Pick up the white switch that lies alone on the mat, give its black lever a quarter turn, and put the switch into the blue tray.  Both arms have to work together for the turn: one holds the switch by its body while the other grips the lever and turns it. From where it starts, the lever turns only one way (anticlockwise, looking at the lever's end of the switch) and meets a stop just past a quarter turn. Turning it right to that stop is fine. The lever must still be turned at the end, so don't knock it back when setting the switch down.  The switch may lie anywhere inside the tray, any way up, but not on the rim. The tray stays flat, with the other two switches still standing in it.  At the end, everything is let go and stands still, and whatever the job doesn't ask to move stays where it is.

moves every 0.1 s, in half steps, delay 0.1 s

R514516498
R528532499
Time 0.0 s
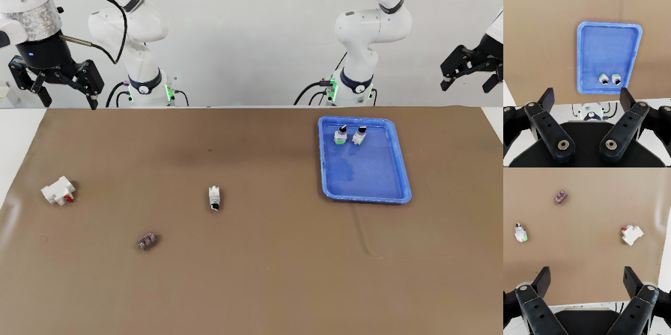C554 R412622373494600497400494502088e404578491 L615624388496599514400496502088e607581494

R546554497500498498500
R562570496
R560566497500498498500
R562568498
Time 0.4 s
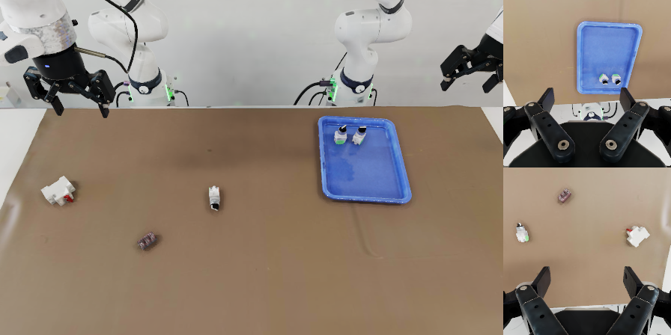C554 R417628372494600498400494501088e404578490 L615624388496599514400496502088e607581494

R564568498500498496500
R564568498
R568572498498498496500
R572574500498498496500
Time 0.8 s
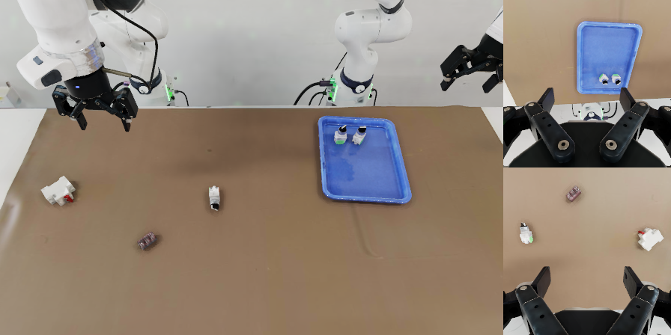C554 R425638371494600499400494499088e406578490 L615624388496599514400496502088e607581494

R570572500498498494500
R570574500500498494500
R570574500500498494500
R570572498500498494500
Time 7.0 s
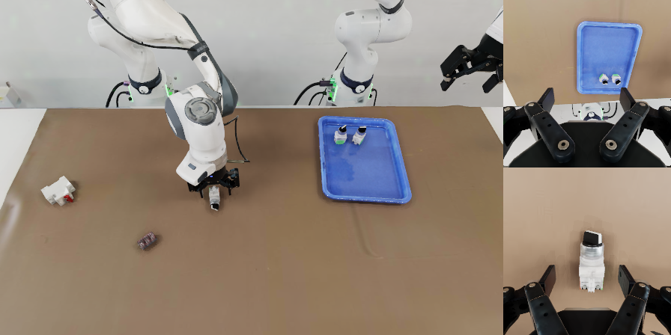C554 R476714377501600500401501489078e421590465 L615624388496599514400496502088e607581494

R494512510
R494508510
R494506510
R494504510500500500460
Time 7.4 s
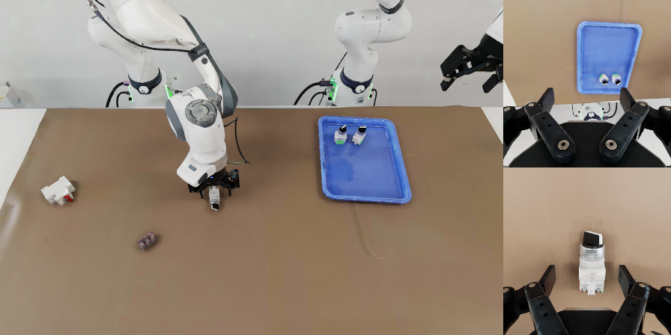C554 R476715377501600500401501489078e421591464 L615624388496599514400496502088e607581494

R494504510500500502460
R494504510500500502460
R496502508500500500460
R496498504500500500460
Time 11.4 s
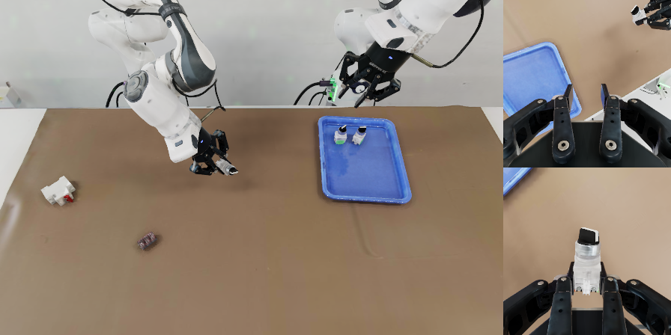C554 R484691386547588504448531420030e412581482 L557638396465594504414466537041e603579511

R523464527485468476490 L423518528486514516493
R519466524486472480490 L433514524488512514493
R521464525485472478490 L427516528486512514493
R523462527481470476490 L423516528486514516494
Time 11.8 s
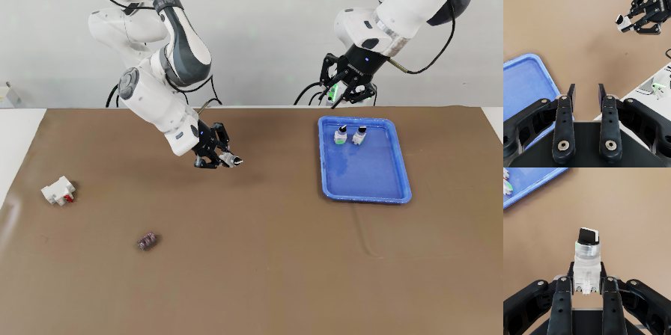C554 R487687390555583505463530412030e411580485 L545641398460592502418463544034e602579513

R521466525482474480490 L433512526486512514494
R521466527481472478490 L429516526486512514495
R525462527479470475490 L425518526484512516500
R523466525483474478490 L437516524486512514500
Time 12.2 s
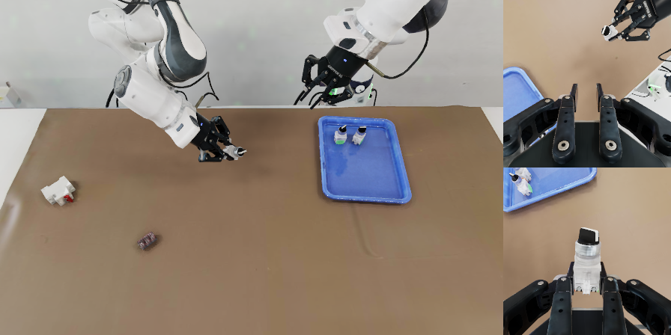C554 R490684393563577505477525406030e411579488 L534643400454589500424461551026e602579514

R523466525481474478490 L433522524484512514500
R525466527479474477490 L433526522484512514500
R523470525481476478490 L441522521486510512500
R523472527480478480490 L448526519488508510500
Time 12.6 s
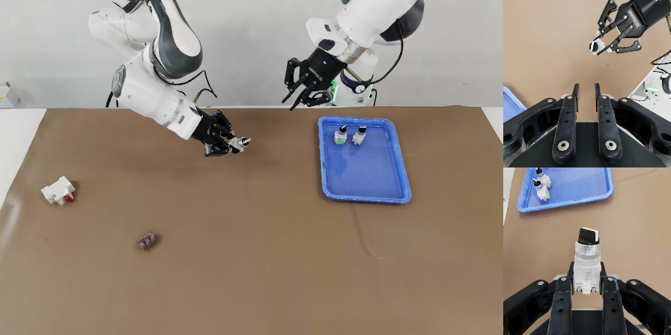C554 R493680396570571506492517402030e411578491 L523647401449586497429459558023e602579514

R523474525482482482490 L454524515490508510500
R521474523482484484490 L460522511492506508500
R522476521484486486490 L464522507492506508500
R520478518488488488490 L472516503494504506500
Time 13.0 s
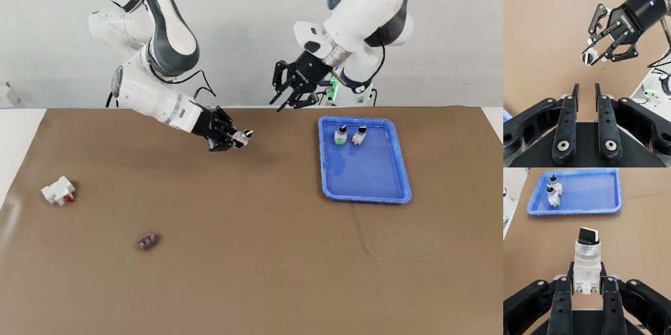C554 R496678399575566507501509400030e411578493 L516650404446584496433459562023e601579515

R520480516490490490490 L474516501494504506500
R520482514492492490490 L478514499496504504500
R520482514492492490490 L478514499496504504500
R520482514492492490490 L476514499
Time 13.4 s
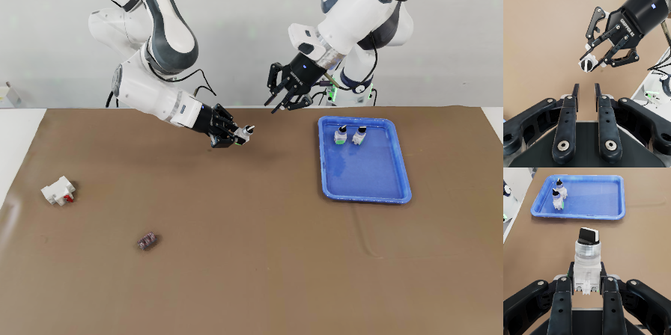C554 R497676401577563507505505400030e411577495 L513652404445583495434460563023e601579514

R520482514492492490490 L476514499498502504500
R520482512492492490490 L476514501498502504500
R516484510494494492490 L482510500
R514486508496494494490 L486506500
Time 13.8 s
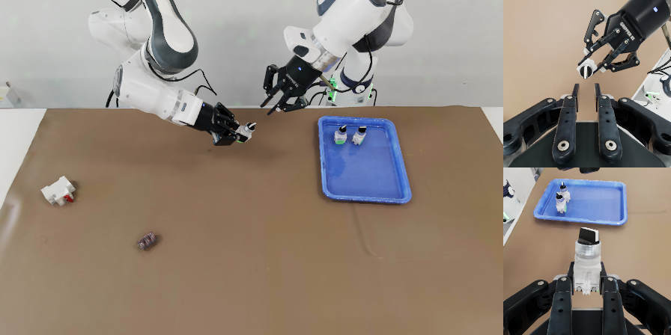C554 R498676402579561507508502400030e411577495 L511654404445583495434460564023e600579513

R512486506496496496490 L490504500
R512488504496496496490 L492502500
R512488504496498496490 L492502500
R510488504 L492502500
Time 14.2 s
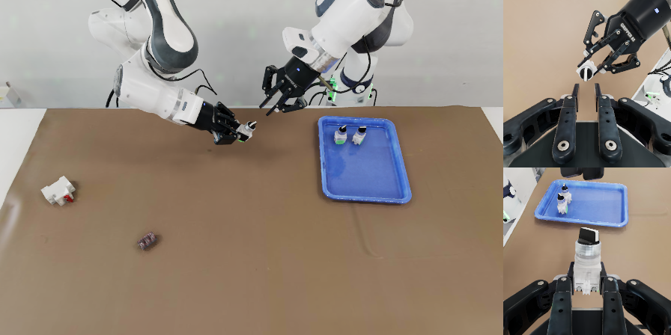C554 R499675403579561508509501400030e411577496 L510654404444583495434460564023e600579513

R506492502 L494504500
R500496500 L496504500
hold
R496502498
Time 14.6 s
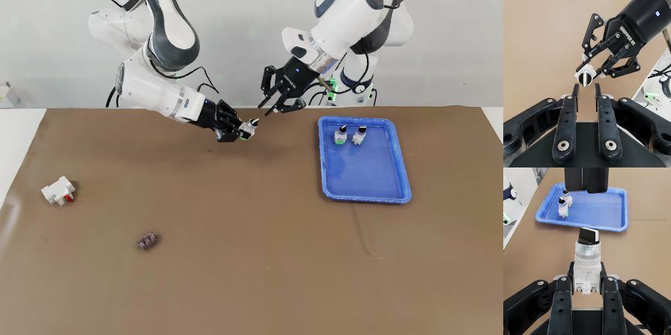C554 R500674403580560507510500400030e411577496 L510654404443582495435459564023e600579513

R496502498
hold
hold
hold
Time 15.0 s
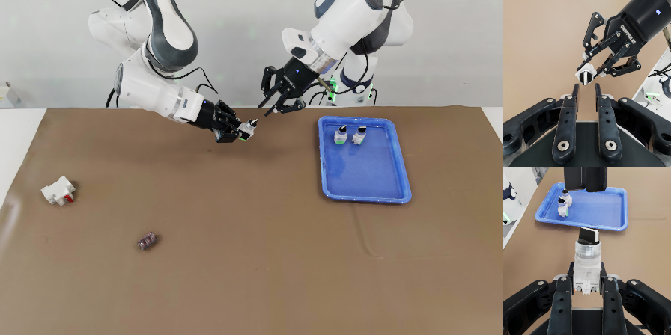C554 R500674403580560507509500400030e411577496 L509655404443582495435459565023e600579512

hold
L496512498
L490524496
L482536494498500500500
L478540495
L478538495
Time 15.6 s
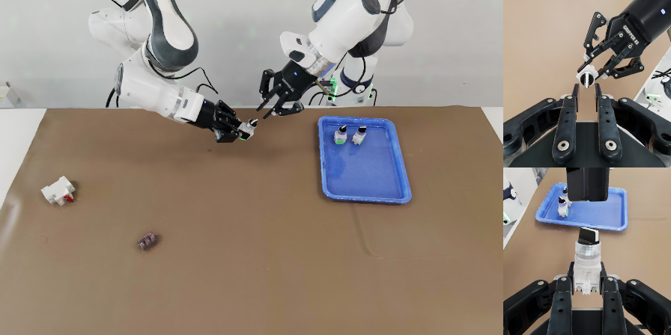C554 R500674403580560507509500400030e411577496 L508657404443582494435460565023e599579511

L482530498
L486524498
L488518498
L490514500
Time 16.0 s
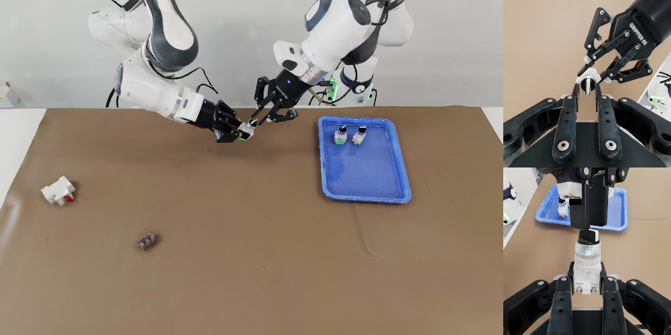C554 R500674403580560507509500400030e411577496 L505662403443582494435460565023e598580508

L494508500
L496504500
hold
hold
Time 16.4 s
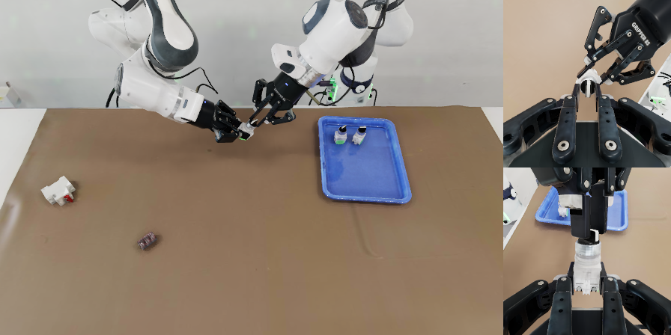C554 R500674403580560507509500400030e411577496 L504664403443582494435460565023e598580507

L498502500500500502494
L496504500500500502494
L496508500500502500492
L494510500
L496508500
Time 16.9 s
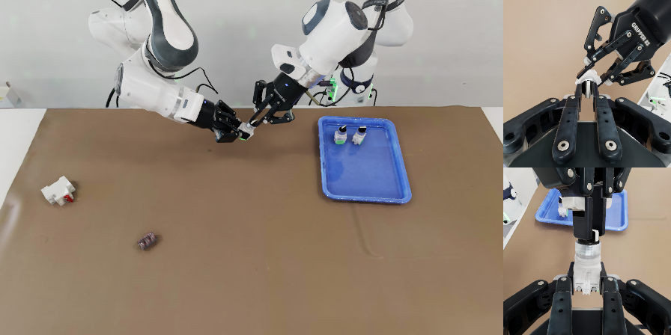C554 R500674403580560507509500400030e411577496 L504664403443582494436460565016e598580507

L496504498
hold
hold
L498502498500500500485
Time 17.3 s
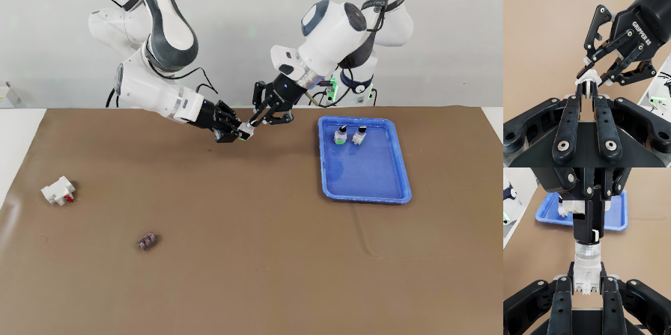C554 R500674403580560507509500400030e411577496 L504665403443582494436460565015e598580506

L498502498500500500485
L498502498500500500486
L500502498500500500493
L500502498500500500493
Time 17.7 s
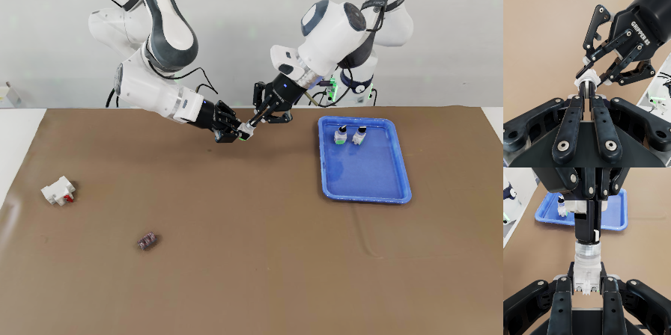C554 R500674403580560507509500400030e411577496 L503664403443582494436460565008e598580506

L500502498500500500493
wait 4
L502500498510486500493
L502500498520472500493
L502500498544436503493
L502500498564408506493
L502500498578388506493
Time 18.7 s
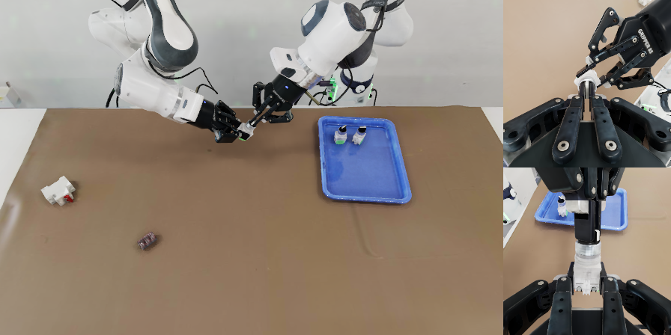C554 R499674403580560507509500400030e411577496 L503664403443582494427452548008e597580506

L504500498584380508493
L504498498586378508493
L504498498588376508493
R504498502 L504498498588376508493
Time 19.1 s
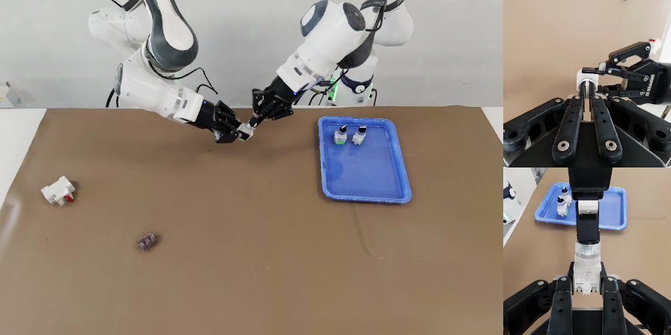C554 R499674403580560507509500400030e411577496 L503665403443582494421443478008e597580507

R504498502 L504498500588376508493
R504498502 L504498500564412506493
R504498504 L506496500538448503493
R504496504 L506496502520476500493
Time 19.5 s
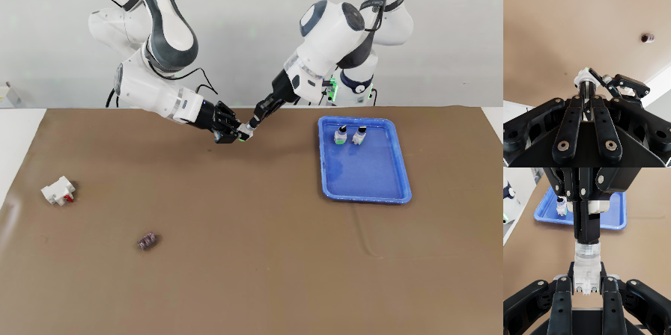C554 R499674403580560507509499400030e411577496 L503665403443582493450459424008e596580507

R504496504 L506496502512486500493
R504496504 L506496502510490500493
R504496504 L506496500508492500493
R504496504 L506496500508492500493
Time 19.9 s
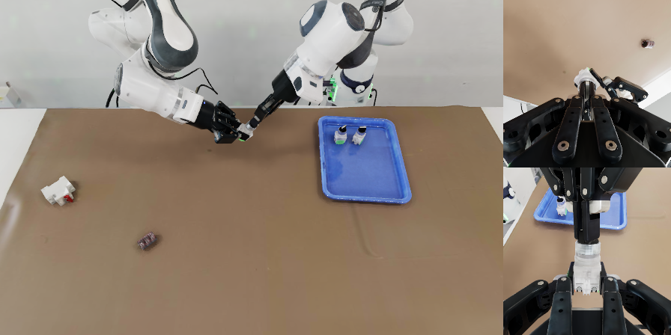C554 R499674403580560507509500400030e411577496 L503665403443582493454461420008e596580507

R504496504 L506496500508492500493
R504496504502498498525 L506496500508492500493
R504496504502498498525 L506496500508492500493
R504496504502498498525 L506496500508492500493
R500500498500500500517 L504496502508492500493
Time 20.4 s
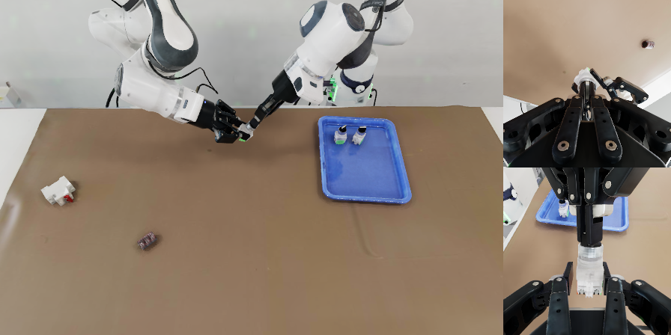C554 R500673404580559508510500401043e411577496 L503665402443582494455462419008e596580507

R492508492500504502505 L502490504506494500493
R488510492 L498488508
R488510492 L498486508
R488510492 L500488506
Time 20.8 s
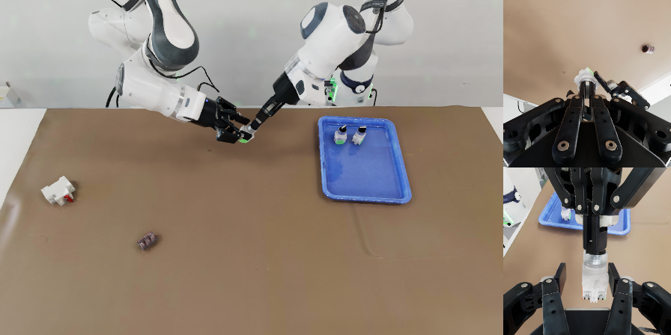C554 R501672404581559509511500401054e411577496 L504666402443582494458464417008e596580506

R490510494 L502492506
R494510498 L504494504
R496508500 L504496504
R498506500 L506498504
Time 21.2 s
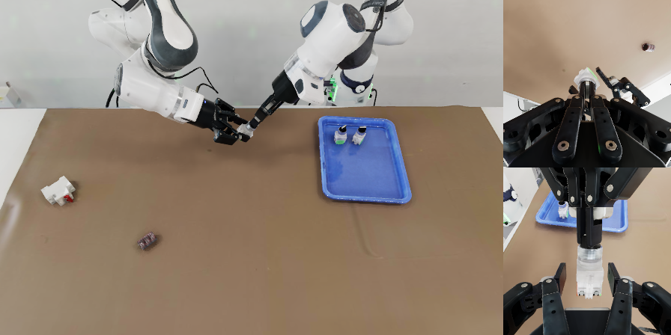C554 R500673403580559508509500400054e411577496 L503665402443582495458465417008e596580506

R486492500 L528502503498500494493
R474482497 L552506501500500488493
R458468497 L580512498500500480493
R448456501 L602518498501500474493
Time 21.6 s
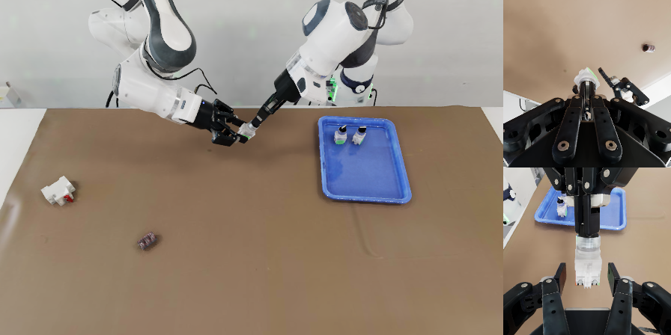C554 R498673402580559507508500400054e411577496 L506664402444583495457466417008e596580507

R446450505 L600518498501500474493
R444448509498494504500 L602520500501500474493
R444450513498494504500 L604520503501500474493
R444450515498494506500 L608522501501500472493
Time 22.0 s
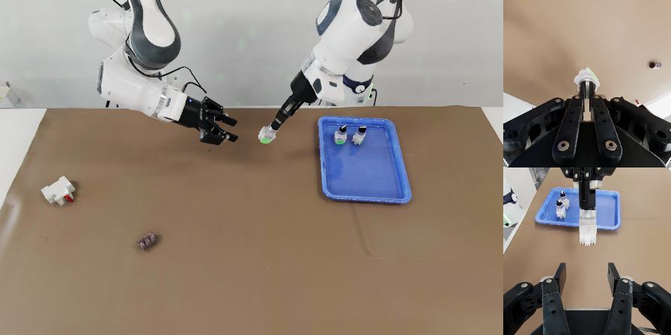C554 R492668400581558506507500400054e409577499 L519665401454589496453472416008e597580510

R458464517498496506500 L580518502499500478493
R462468517500496506500 L580518502499500478493
R466474517500496506500 L584518502499500478493
R462474519500494506500 L600520502501502474493
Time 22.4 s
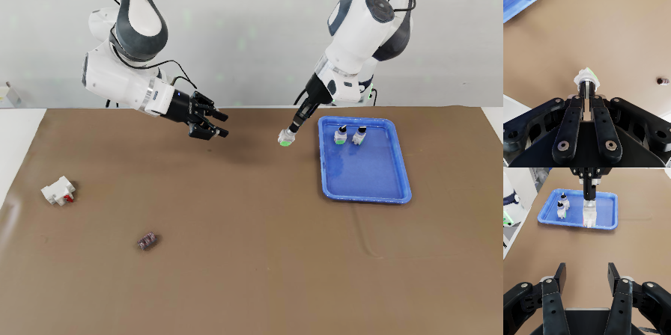C554 R486663399581558506507500400054e408576502 L531667401464593497451478416008e598580512

R468480517500494504500 L580516502500500480493
R476484517500496504500 L582516502500500480493
R484488518500496504500 L586516500501502478493
R488492520500494506500 L598520500501502474493
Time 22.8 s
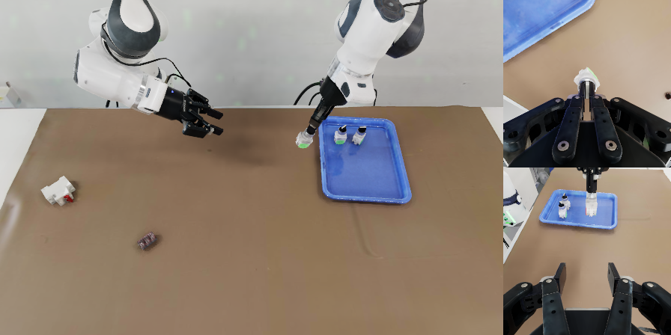C554 R483661399582558506507500400054e408576504 L543669400473596498449484415008e598580513

R490492520500494506500 L576516502498502480493
R490492520500494506500 L578516500498502480493
R492492516 L584516502499502478493
R492492510 L598518502501502474493
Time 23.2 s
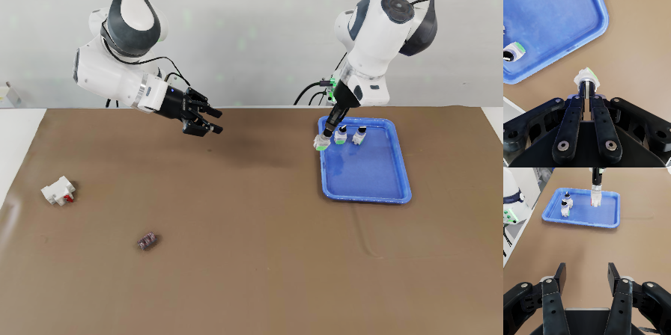C554 R483661401580559508509500400054e408576504 L555670399482598499448490415008e598580513

R494496506 L576514502500502480493
R496502504 L576520502500502482493
R498506502 L580526500498504482493
R500506500 L582530500498504482493
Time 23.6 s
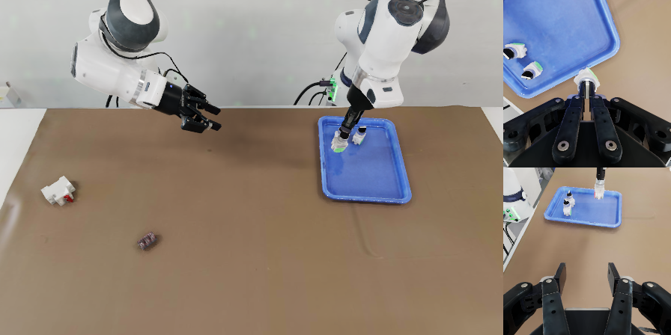C554 R482660402580560508510500400054e408576506 L566672399491600500448496415008e598580513

R502504498 L582546500498504484493
L578560500498506488493
R502500496 L558554497496508490493
R502500496 L542570495496510494493
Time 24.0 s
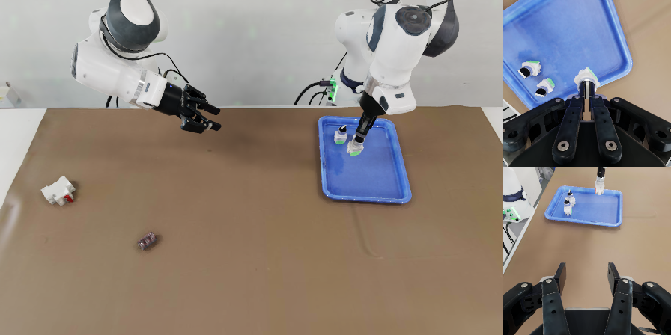C554 R482660402580560508510500400054e408576506 L577677399498600502450500414008e599579513

R502500496 L530582493496510496493
R502500496 L520570490496510498493
R502500496 L514578488498512498493
R502500496 L510576486498512498493
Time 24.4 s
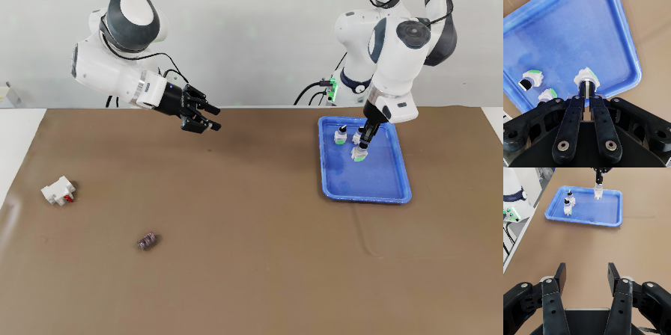C554 R482660402580560508510500400054e408576506 L582685400499600501450501413008e599579512

R502500496 L506568486498512498493
R502500496 L504566486498512498493
R502500496 L502560486496512498493
R502500496 L502554486496510498493
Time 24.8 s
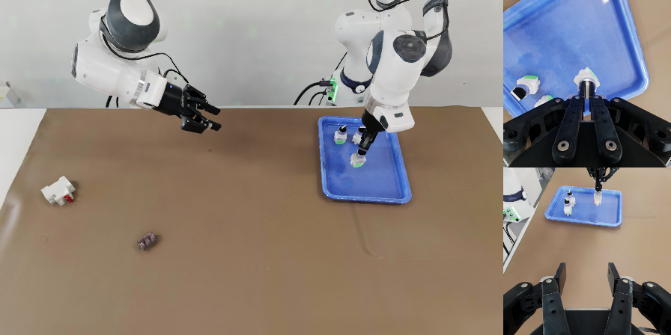C554 R482660402580560508510500400054e408576506 L583692400499600502450501413008e599580509

R502500496 L500542488496510498493
R502500496 L500538488498510498493
R502500496 L500536488498510498493
R502500496 L500538488498510498493
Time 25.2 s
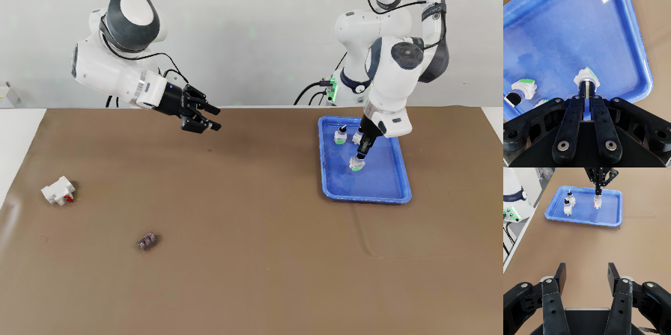C554 R482660402580560508510500400054e408576506 L583696400499600501450501413008e599580506

R502500496 L500542488496510498493
R502500496 L500542488496510498493
R502500496 L498540488496510498493
L498534490498510498493
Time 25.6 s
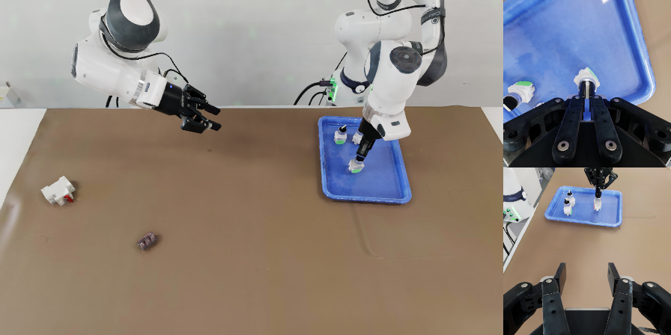C554 R482660402580560508510500400054e408576506 L583699400499600501450500414008e600580505

L498528490498510498493
L498524488498510498493
L498520488496510498493
L498520488496510498493
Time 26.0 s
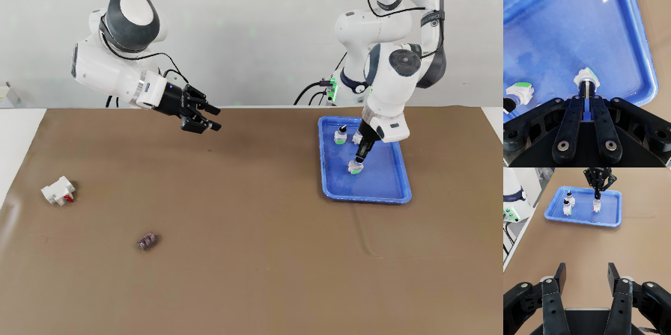C554 R482660402580560508510500400054e408576506 L583700400499600501449501414008e600580504

L496518492498508498493
L496516496500506498493
L496508498
L496502498
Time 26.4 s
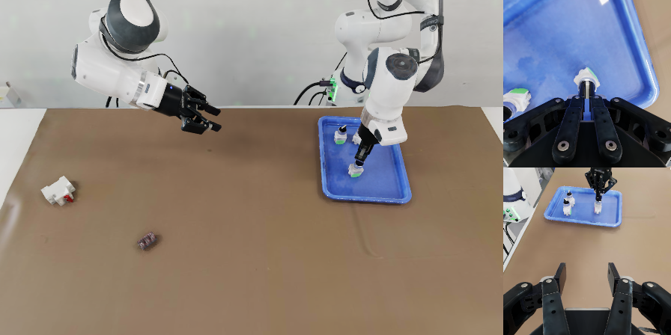C554 R482660401580560508510500400054e408576505 L583703399500600500447500415008e600580502

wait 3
L498502500
L498506500
L498512500
L498516500
L500518500
L500500500
hold
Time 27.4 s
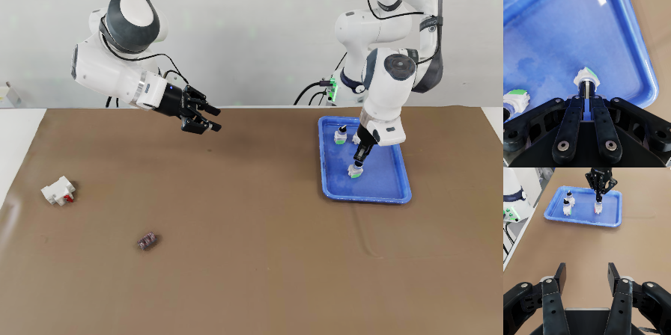C554 R482660401580560508510500401054e408576505 L583703398501600500446500416008e600580502

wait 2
L500500500500500500528
L500500500500500500528
L500500500500500500528
L500500500500500500517
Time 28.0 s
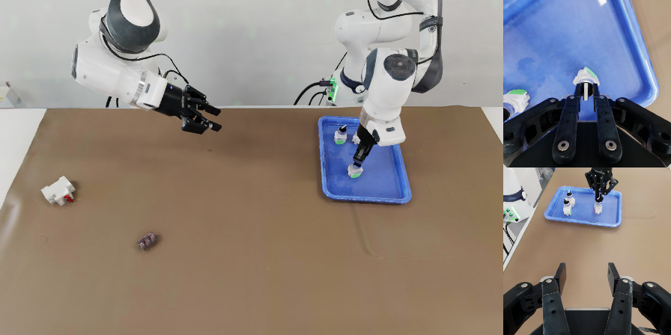C554 R482660401580560508510500401054e408576505 L583703399501600500446500416024e600580502

L502498498500500500505
L502496498
L502496498
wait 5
L502482502
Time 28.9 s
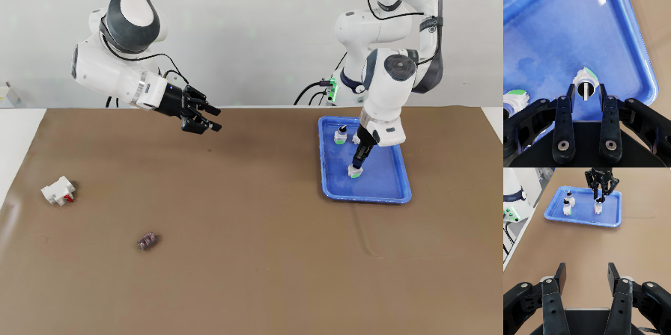C554 R482660401580560508510500401054e408576505 L583703398500600500446500416035e600580502

L502464502
L510432502
L520404506
L538380511
L550366515
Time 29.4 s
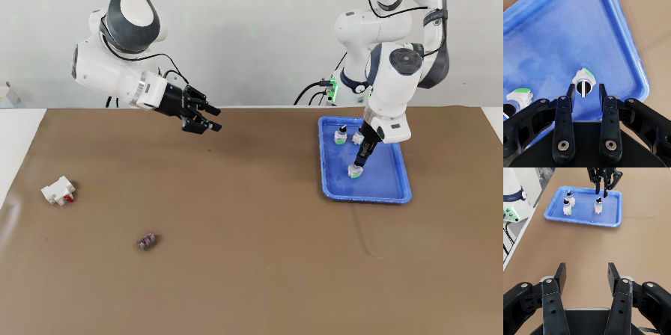C554 R482660401580560508510500401054e408576505 L584696396501600500445501416035e600580504

L552376517
L546392517
L528432517
L512466516
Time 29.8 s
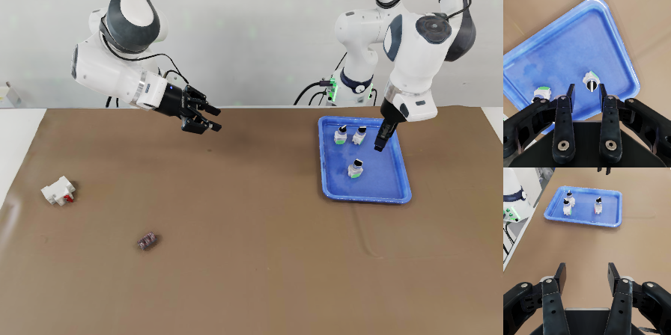C554 R482660401580560508510500401054e408576505 L592678396502600499445500416035e601579512

L502490516
L498498516
L498498514
L498498514
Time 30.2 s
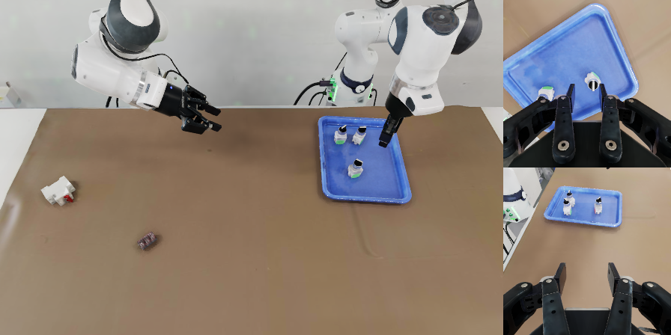C554 R482660401580560508510500401054e408576505 L593676397502600499445500416035e601579513

L498498512
L498498510
L500496508
L500496506
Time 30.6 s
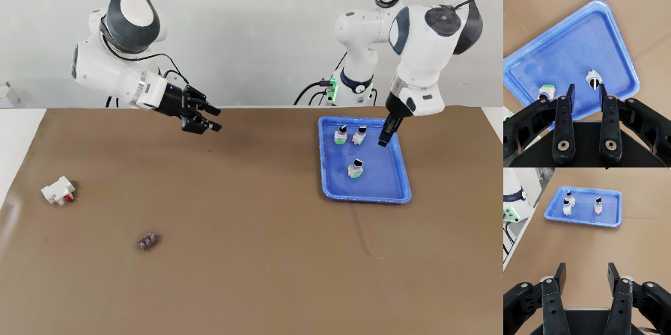C554 R482660401580560508510500401054e408576505 L593676397500600500446501416035e600579514

L500498506
L500500504
L500502504
L500504502
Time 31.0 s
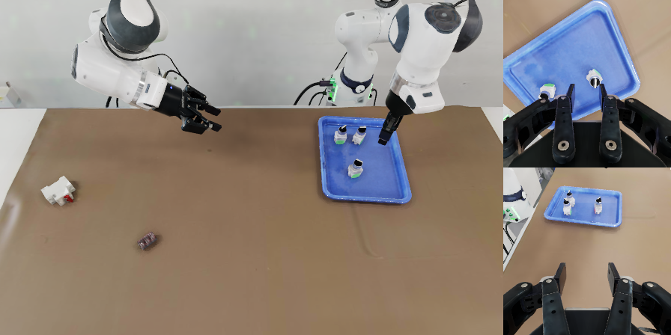C554 R482660401580560508510500401054e408576505 L593675398501600500446500416035e600579515

hold
hold
hold
hold
